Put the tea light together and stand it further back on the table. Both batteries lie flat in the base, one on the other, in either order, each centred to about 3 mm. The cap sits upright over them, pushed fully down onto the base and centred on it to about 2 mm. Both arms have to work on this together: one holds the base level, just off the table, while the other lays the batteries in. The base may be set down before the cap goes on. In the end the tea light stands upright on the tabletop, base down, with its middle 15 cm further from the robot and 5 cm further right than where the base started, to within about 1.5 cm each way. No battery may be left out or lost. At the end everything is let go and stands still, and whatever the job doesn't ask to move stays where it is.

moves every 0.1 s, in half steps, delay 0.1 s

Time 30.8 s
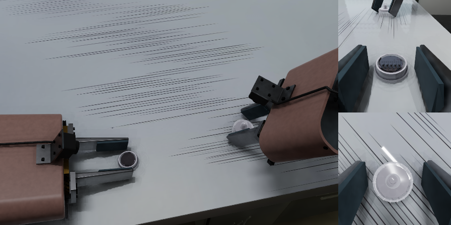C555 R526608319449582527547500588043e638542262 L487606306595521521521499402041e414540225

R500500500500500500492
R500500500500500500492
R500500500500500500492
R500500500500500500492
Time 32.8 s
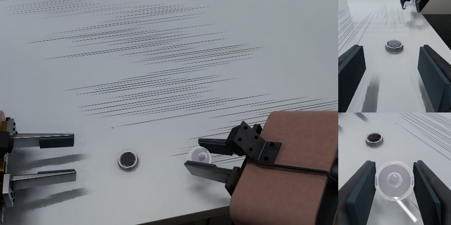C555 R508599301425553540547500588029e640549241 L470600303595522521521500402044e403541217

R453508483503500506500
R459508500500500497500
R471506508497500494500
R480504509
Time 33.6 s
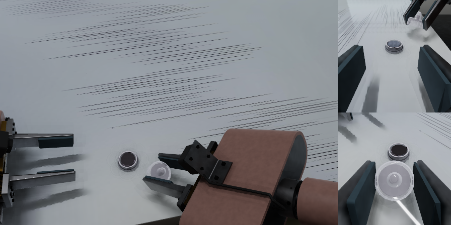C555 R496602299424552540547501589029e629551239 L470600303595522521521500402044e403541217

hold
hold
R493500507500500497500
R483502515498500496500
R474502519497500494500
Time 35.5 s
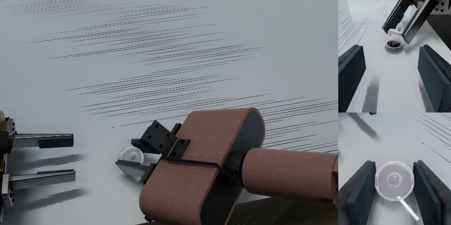C555 R487604305428558538547500588029e617550245 L470600303595522521521500402044e403541217

R492504503498500496500
R492506503497500494500
R492504503495500490500
R493502504494500489500
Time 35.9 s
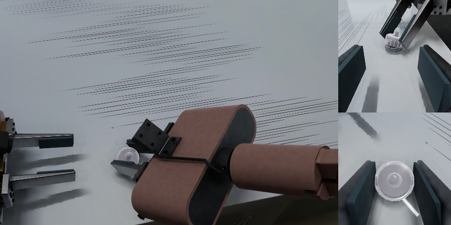C555 R485606306430562536546500589029e613550247 L470600303595522521521500402044e403541217

R492500503493500488500
R494502503494500486500
R493502504494500486500
R493502504492500485500
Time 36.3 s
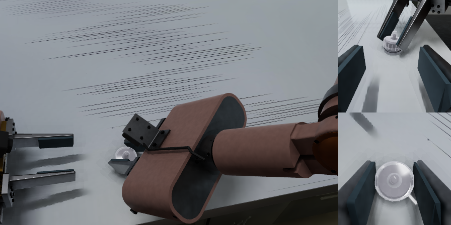C555 R485606306436569534547500588029e609549249 L470600303595522521521500402044e403541217

R493502504492500485500e471484533
R494502503491498486500e473484535
R494502503494498486500
R493502502495500487500
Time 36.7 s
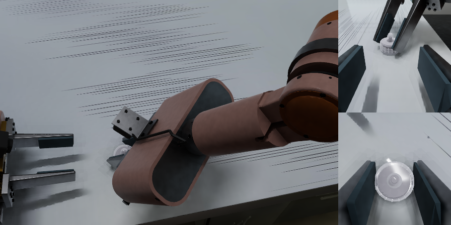C555 R484607307445578529547500588029e602546255 L470600303595522521521500402044e403541217

R494504500495500490500
R497504500497500494500e489490520
R499504501e501494517
R500504500
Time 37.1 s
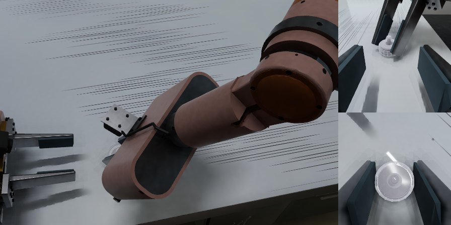C555 R482607307449582527547500588029e598544258 L470600303595522521521500402044e403541217

R500506500
R500506500
R503508500
R501506499
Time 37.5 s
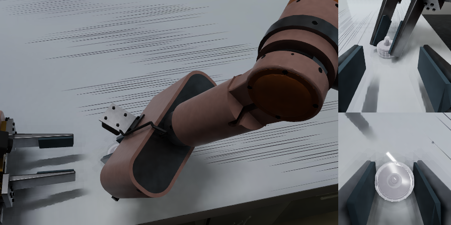C555 R482607308449581527547500588029e598543259 L470600303595522521521500402044e403541217

R501506499
R503508500
R501508499
R500500500
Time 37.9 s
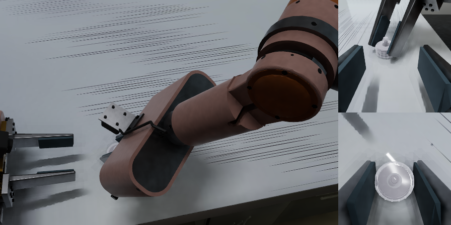C555 R482607308448581527547500588029e598543259 L470600303595522521521500402044e403541217

R500500500
hold
hold
hold
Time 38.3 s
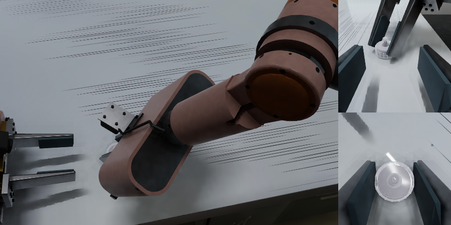C555 R481607308448581527547500588029e597543259 L470600303595522521521500402044e403541217

R503502506
R505504510
R505502521
R507502534
R513502551
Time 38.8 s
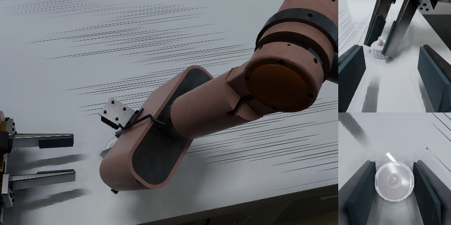C555 R481607311448581527546500589029e597542261 L470600303595522521521500402044e403541217

R512502560
R515504566
R515502566
R515502566
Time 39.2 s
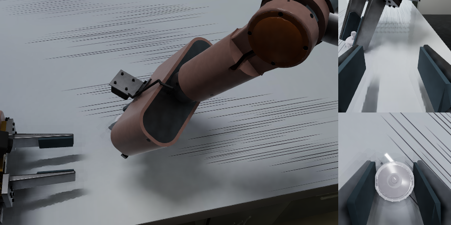C555 R483607322448581527546500589029e596539267 L470600303595522521521500402044e403541217

R515502566
R513500562
R513502559
R510502551
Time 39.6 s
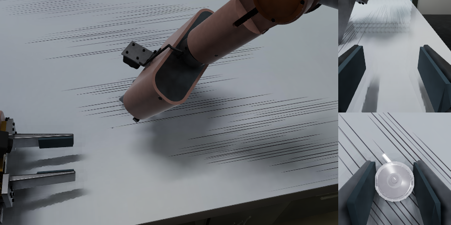C555 R486607335448581527546500589029e595535273 L470600303595522521521500402044e403541217

R508502544
R510500534
R508502527e501486520
R505502518
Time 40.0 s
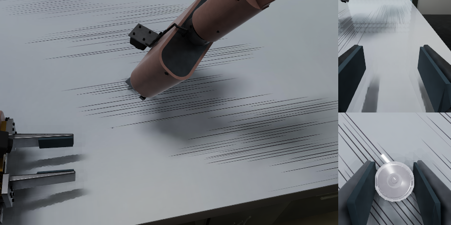C555 R487607342449581527547500589029e593532276 L470600303595522521521500402044e403541217

R505502513
R503502506
hold
hold
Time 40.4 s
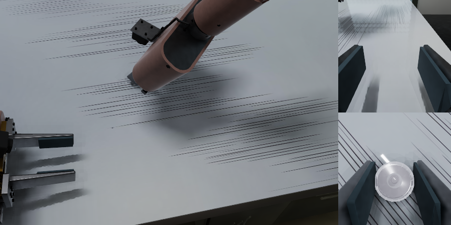C555 R488607345449581527547500588029e593530279 L470600303595522521521500402044e403541217

hold
R503500500
R500498500
R500498500501500501527
R500498500501500501527
R500498500500500500512
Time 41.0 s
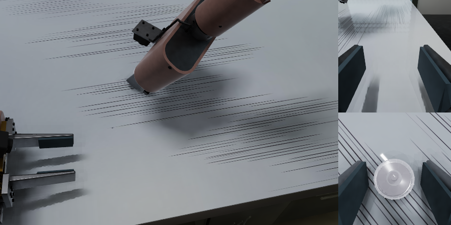C555 R488608345449581527547500588049e593531278 L470600303595522521521500402044e403541217

hold
R500486500
R501476499
R510456495
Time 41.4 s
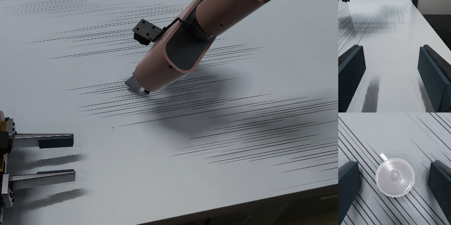C555 R489607345449582527547500588055e593531279 L470600303595522521521500402044e403541217

R520442491
R525446491
R527456489
R521472492
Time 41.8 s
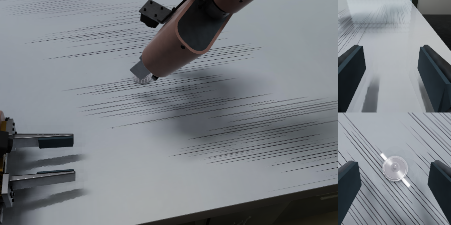C555 R492597343449582527546500589055e601532280 L470600303595522521521500402044e403541217

R514482494
R507492498
R500496500
hold
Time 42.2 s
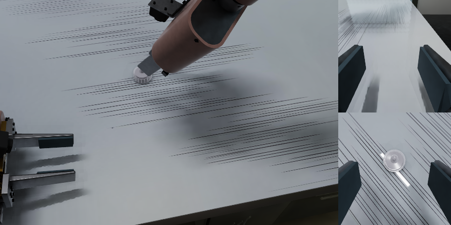C555 R495594341449582527546499589055e604532280 L470600303595522521521500402044e403541217

hold
hold
hold
hold
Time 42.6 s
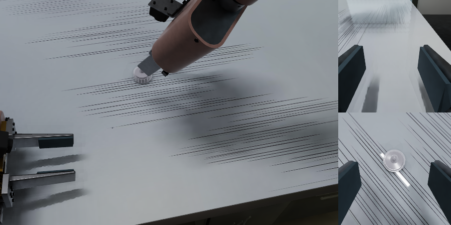C555 R495594341449582527546499589055e604532280 L470600303595522521521500402044e403541217

hold
hold
hold
hold
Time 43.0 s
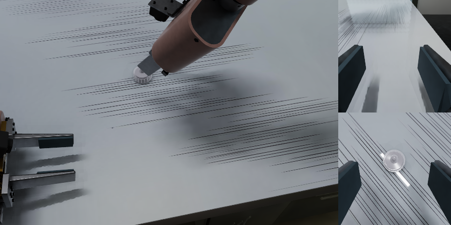C555 R495594341449582527546499589055e604532280 L470600303595522521521500402044e403541217

hold
hold
hold
hold
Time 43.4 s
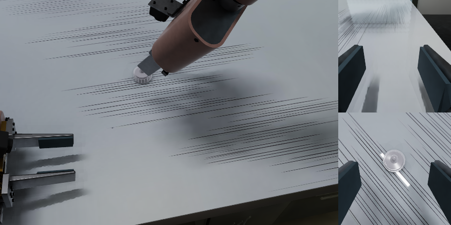C555 R495594341449582527546499589055e604532280 L470600303595522521521500402044e403541217

done
